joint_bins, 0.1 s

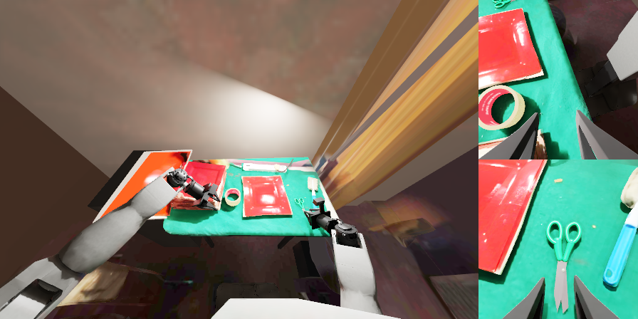R joints 22 1 -17 116 21 -41 41, 446 -302 39, 71 18 -68, 25 -97 0, 31. L joints 18 55 -34 -108 11 13 77, 430 164 163, -21 -68 -70, -96 28 1, 40. Torso joints -30. Base. Camera 159 59 742, 69 0 -72, 0 -100 -1

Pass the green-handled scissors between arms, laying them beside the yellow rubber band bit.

132 127 126 137 127 122 132 89 128 128 128 128 128 128 128 114 128 128 128 128
